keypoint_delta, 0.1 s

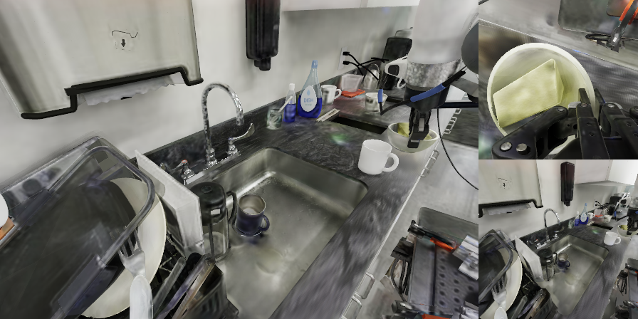R 433 292 520, 23 97 10, -46 20 -87, 9. Camera 453, -2 53 85, 100 4 0

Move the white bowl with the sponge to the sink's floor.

R451514474493501499503498514
